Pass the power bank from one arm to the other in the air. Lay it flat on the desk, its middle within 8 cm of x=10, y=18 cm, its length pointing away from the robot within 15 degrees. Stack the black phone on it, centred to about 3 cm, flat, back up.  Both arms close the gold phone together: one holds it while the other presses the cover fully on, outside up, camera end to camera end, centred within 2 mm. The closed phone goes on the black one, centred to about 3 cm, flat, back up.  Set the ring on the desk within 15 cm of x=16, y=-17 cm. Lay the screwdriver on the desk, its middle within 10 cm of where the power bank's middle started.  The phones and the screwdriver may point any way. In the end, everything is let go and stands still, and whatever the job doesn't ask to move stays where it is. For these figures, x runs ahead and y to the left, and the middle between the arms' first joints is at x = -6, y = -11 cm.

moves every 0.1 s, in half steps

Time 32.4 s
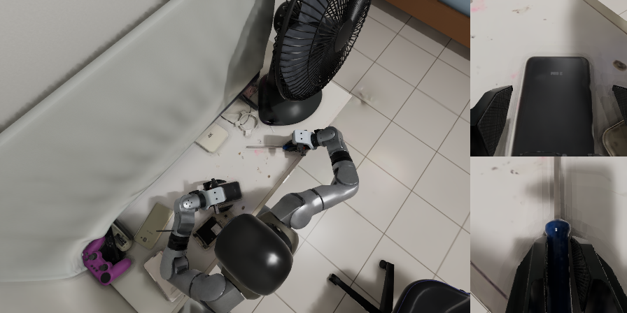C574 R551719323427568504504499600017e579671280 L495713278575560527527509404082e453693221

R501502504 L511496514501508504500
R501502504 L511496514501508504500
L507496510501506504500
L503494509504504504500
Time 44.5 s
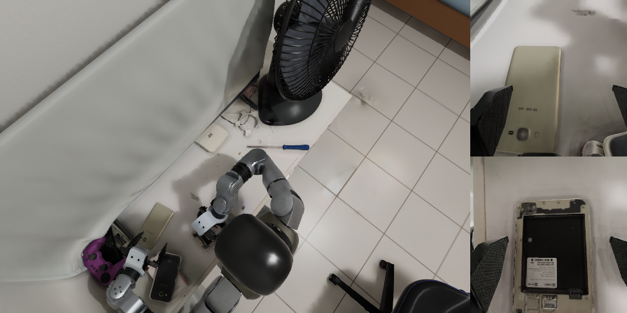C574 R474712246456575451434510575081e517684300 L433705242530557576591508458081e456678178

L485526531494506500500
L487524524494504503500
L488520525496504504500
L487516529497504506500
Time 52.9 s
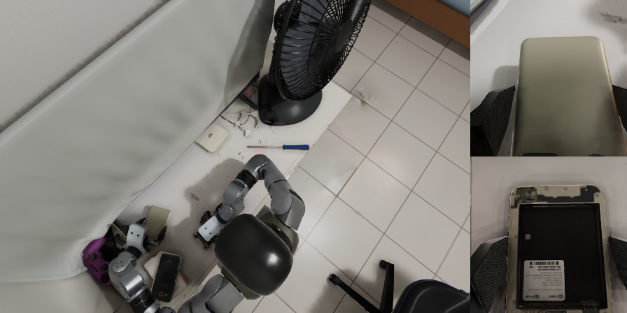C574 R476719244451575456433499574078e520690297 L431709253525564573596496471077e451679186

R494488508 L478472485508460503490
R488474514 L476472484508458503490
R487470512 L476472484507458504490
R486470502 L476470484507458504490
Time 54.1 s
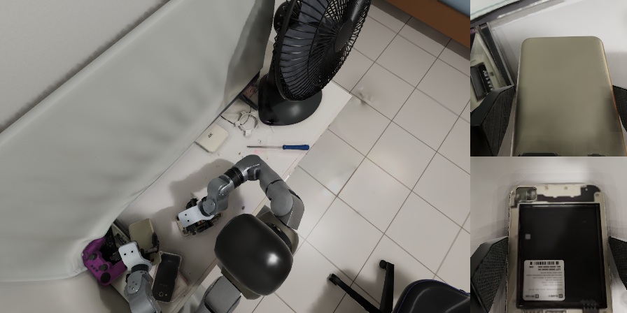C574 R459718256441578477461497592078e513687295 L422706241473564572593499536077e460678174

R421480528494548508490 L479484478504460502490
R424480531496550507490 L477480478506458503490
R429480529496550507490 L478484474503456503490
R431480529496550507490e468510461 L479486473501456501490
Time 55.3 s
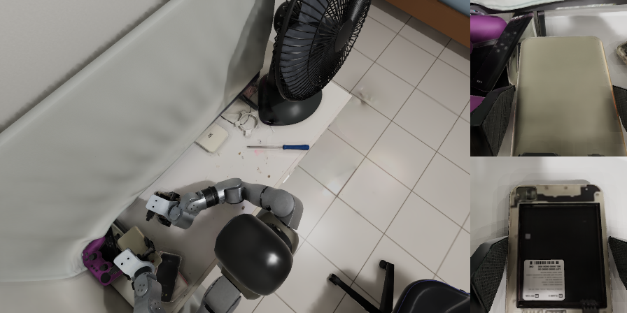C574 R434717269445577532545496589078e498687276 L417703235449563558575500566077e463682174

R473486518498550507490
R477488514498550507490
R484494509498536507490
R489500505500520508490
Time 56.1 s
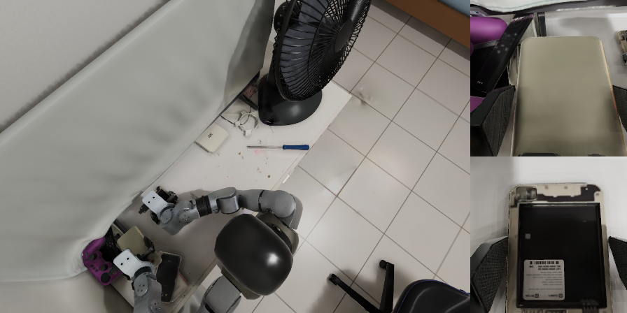C574 R431719272455576546569497573078e494685269 L417703235448562559575500566077e463682174

R495506491500502503490
R497504491
R499504493
R500502492
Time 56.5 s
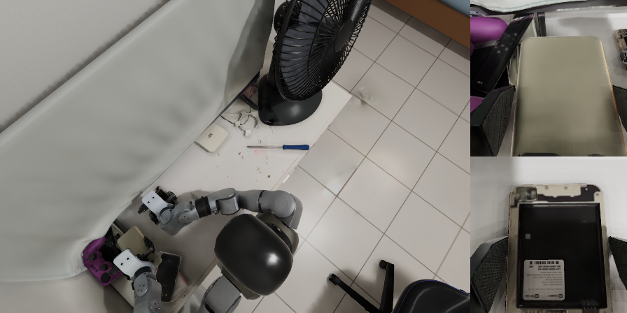C574 R430719272454576547570498571078e494684268 L417703235448562559575500566077e463682174

R500502492
R500502492
R500502492
R500502492
R500502492
R500502492501498501514
R500502492
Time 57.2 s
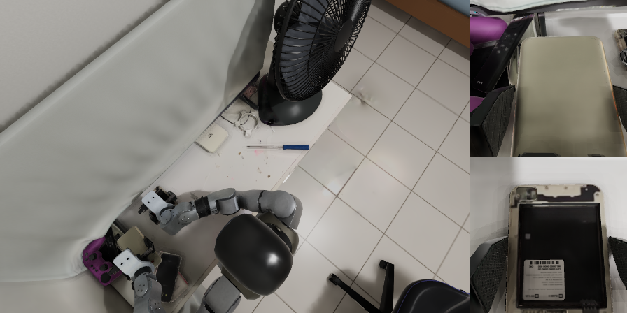C574 R430719272454575547570498571080e494684268 L417703235448562559575500566077e463682174

R500502492
R500502492
R500504492
R500502492
R500502492
R500502492
R500488492
R500472492
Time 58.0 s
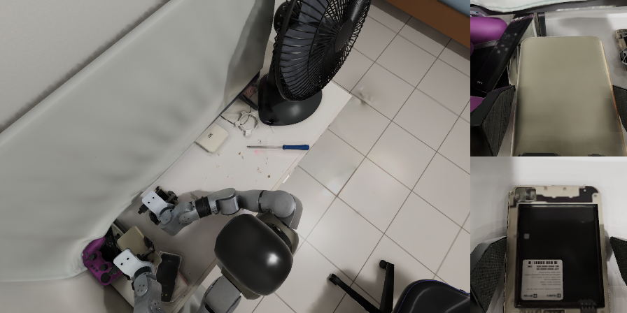C574 R431719272455575548569496572081e494685269 L417703235448562559575500566077e463682174

R499466490
R493464490
R500468514498488507500
R506472538498478507500
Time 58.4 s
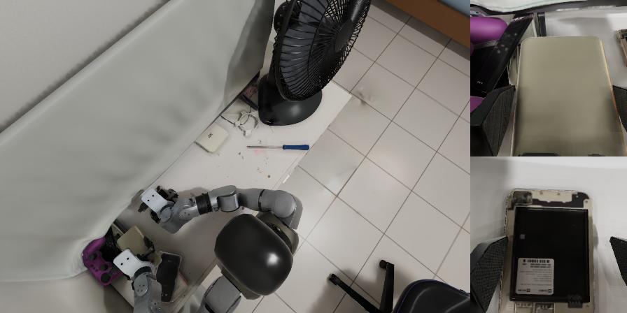C574 R433717276455576547568495574081e495685272 L417703235448562559575500566077e463682174

R517474550500468508500
R523474539498462510500
R532474533500460511460 L518486522499512499490
R537474531498462513460 L536474543499522499490
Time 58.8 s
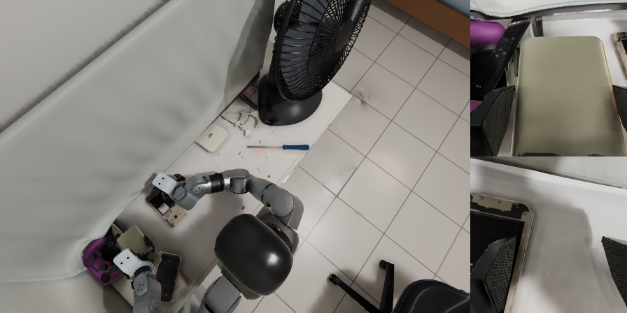C574 R440716288446575539553494585058e504688286 L418701237450562561577500564077e461682174

R521474508497472511460 L536480538497520497490
R521476502497474511460 L526506545497504494490
R525480501497476511464 L514522556497494497490
R532482511498478510481e546514522 L514526564499492496490
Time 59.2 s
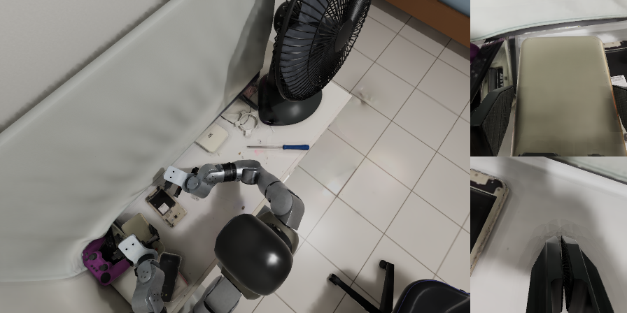C574 R447716292441575530540495592001e513690293 L422699247451561562579500561077e457681179

R516478499497482511500e528512509 L512530541497492494490
R513478502498486513500 L505532528496490496490
R515480507501490513500 L497530523497486497490
R515482505500490511500 L495524524499488499490
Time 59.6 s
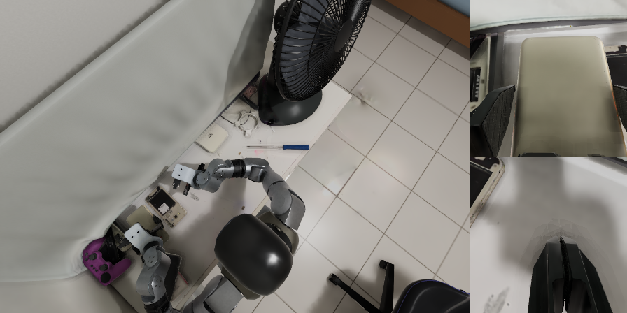C574 R453716293437574524532497595000e519692295 L422704253449563559575499566077e454685185

R510480502500490511500 L494522517497488500490
R507480502498492510500 L493516513499490501490e501528527
R503480500498494510500 L494512511499492501490e501526524
R501482499500496508500 L494508508497494503490
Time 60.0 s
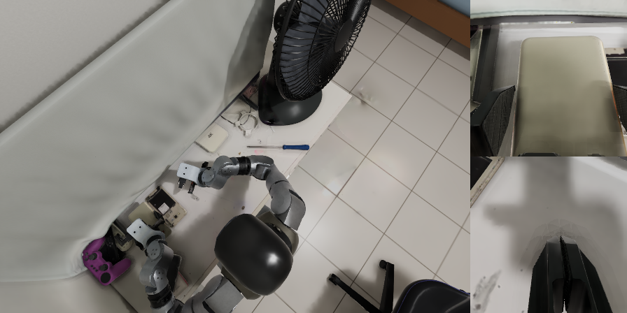C574 R456716294435573520527497596000e523692297 L422707256446563556571498571077e454689189

R500484500500496508500 L493504507498494504490
R501484501500496508500 L497508511
R501482504500496508500 L495506513500496503490
R499482501498498510500 L497502508
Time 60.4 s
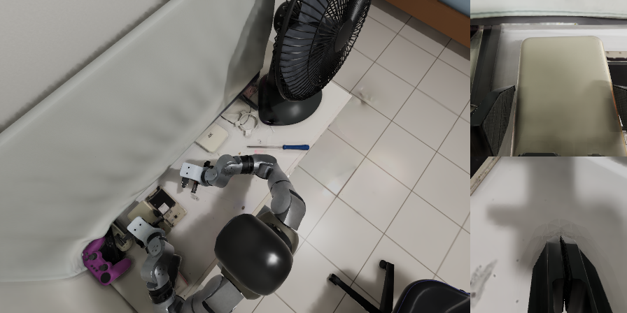C574 R458716294434573519524497597000e525692297 L421709257444563554569499573077e454691191

R494482500500500508500 L500500506
R490482498500500508500 L501498504
R489482500500502508500 L501498504
R489482500498502507500 L501498504
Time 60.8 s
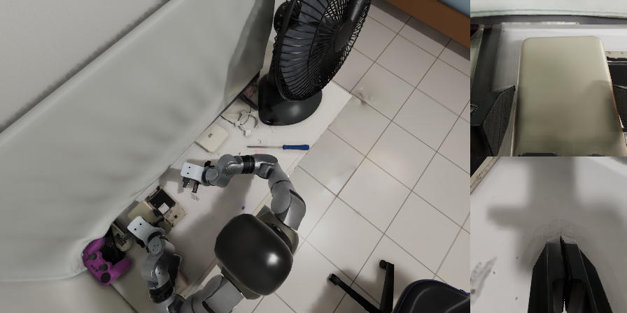C574 R458716294434572518524497597000e526692298 L421709257443563553568500573077e454691192

R489482500498502507500 L501498504
R490486498498500507500 L501496504
R494492497 L501496504
R496494498
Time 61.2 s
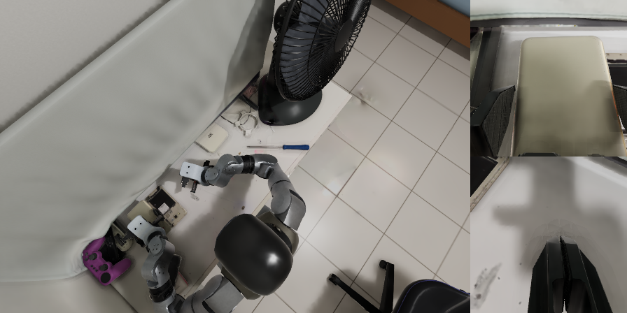C574 R457714294431570518524499597000e526691298 L421709257443563553568500573077e454691192

hold
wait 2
R500498494500484500500 L512506519
R499494487500470500500 L527510537
R500492486501460499500 L537514550
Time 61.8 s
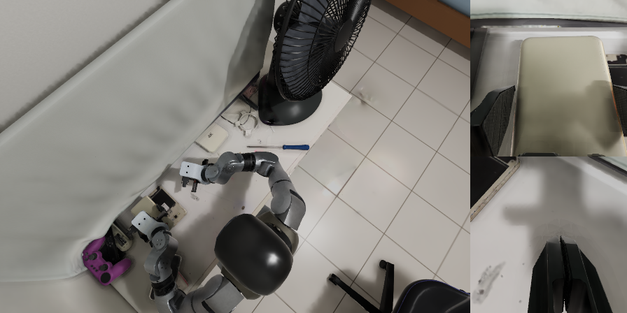C574 R456713293429569510514500599000e526689299 L424709262444562554569499573077e454693196

R502496482501456499500 L536516549497502500490
R503498483501456499500 L536516549
R505498485501456499500 L534518548
R502496484501456499500 L522514529
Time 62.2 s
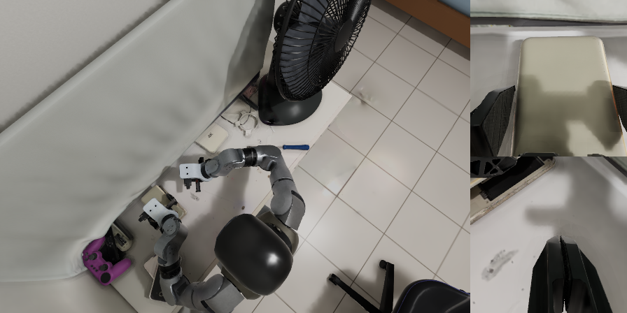C574 R456711290428569490486500599000e527683303 L431711271445563555570499571077e455697204

R500496486501458499500 L507510510
R500498489501466499500 L499516499
R503500494500474500500 L499524499
R503500497500478500500 L500532500
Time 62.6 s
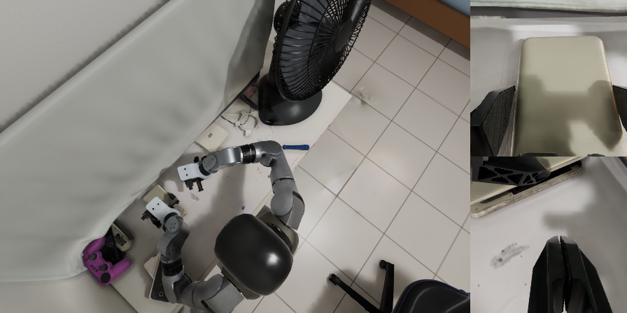C574 R456710288432569475466500594000e527679305 L431714272444563554569500572077e456698205

R501498499500480500500 L499532501e518518496
R500496497501480499500 L499522501
R501498499501480499500 L497510500
R501498499501480499500 L497504497499500501514
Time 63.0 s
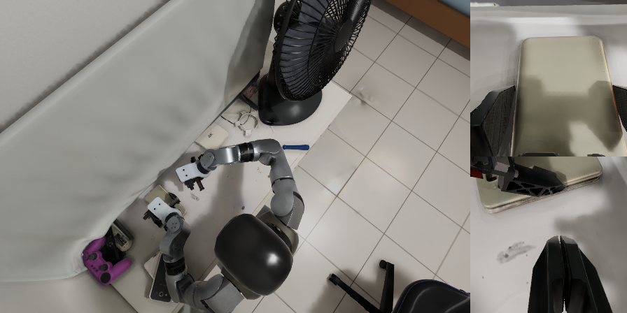C574 R456709286436569465453501588000e526676305 L431717272444562554569500572078e458700205

R501498501500482500500 L500506497499500501506
R501496501501482501500 L513506485
R501496501501482501500 L528504474497500500500
R500494500503480500500 L538498470
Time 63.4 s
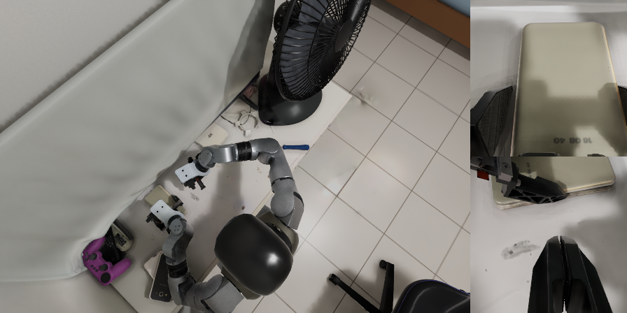C574 R456708285441568457442501581000e525675306 L434718269444563553569501572081e460701203

R500496500501480499500 L538494470
R499496499500480500500 L536496468499500499500
R500496497500480500500 L536496468
R500496500500488500500 L526496481
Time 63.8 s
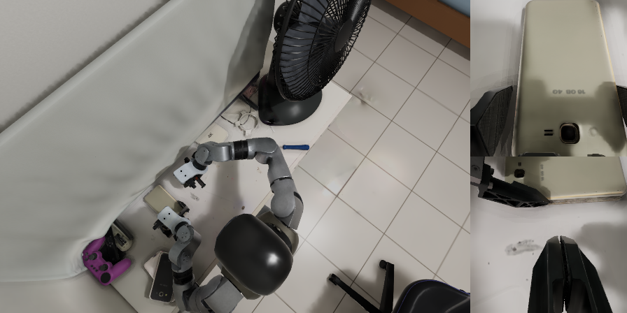C574 R456707284447568450432501574000e523673306 L440718264444564552568501573081e463703198

R500496500500488500500 L525500482
R499496499500486500500 L523502481
R497496500501488501500 L520504484
R499496501501488501500 L512508492
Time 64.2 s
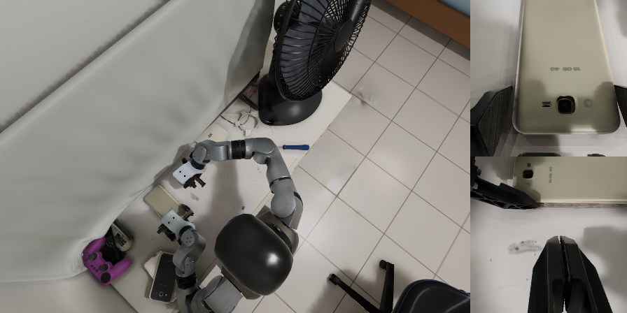C574 R456707283451568446426501568000e521673305 L443718261444564553569500573081e465703196

R500496500500488500500 L504514496
R497496500500490500500 L504518499
R499496501500494500500 L504514499
R500496500500490500500 L504512499
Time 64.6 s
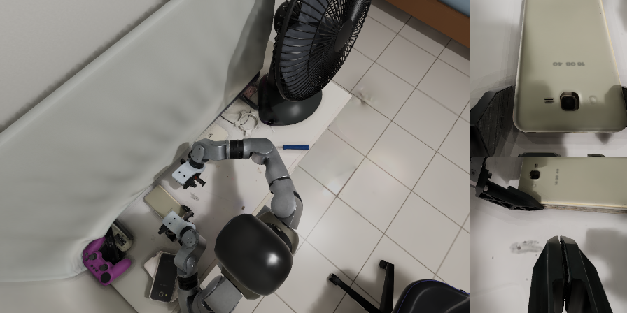C574 R456707283455568442422501562000e520673305 L443719260443563553568501573081e466704194

R499494499500484500500 L504508499
R499494499501480501500 L504506499499500499482
R499494499501480501500 L504506499499500499482
R500494497500480500500 L504506499500500497487
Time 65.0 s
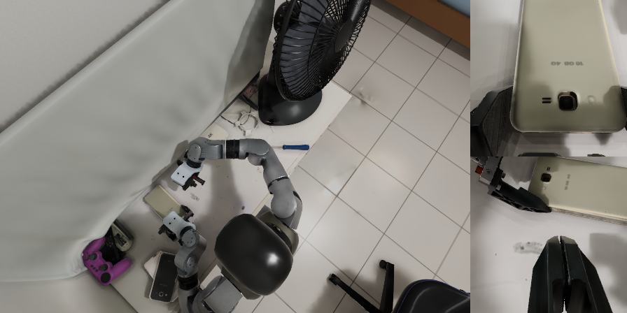C574 R455706281462567437415501552000e517672304 L443720261443563553568501573078e466704194

R500494497500480500500 L506506500500500497487
R500496503500488500500 L504506499497500497487
R500498506 L504506499
R498498504 L504506499
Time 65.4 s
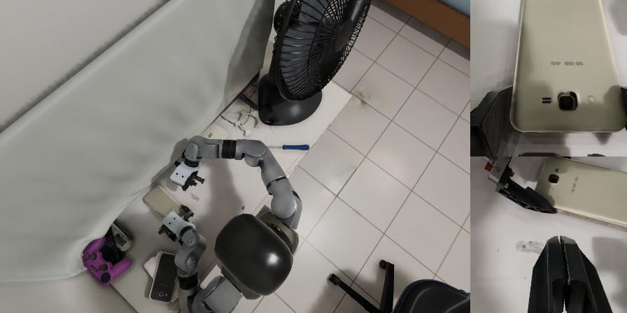C574 R455705281467567434411501546000e515672303 L443720261443563552568500573078e466704195

R497496503 L504506499
R497496503 L504504499
R498498504 L504504499
L504504499
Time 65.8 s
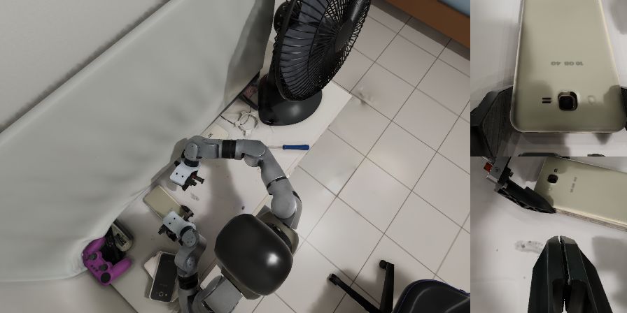C574 R455705281467568434411501546000e514672303 L443720261443563552568500574078e466704195

L504504499
L504504499
L504504499
L503492500
L503480500
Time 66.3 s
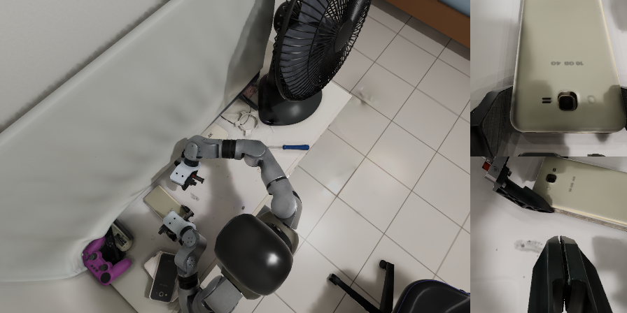C574 R455705282467568434411501546000e514672303 L443720260444565552568501573078e466704195

L501478499
L497476500
L497478497504514504490
L499480493506530506490
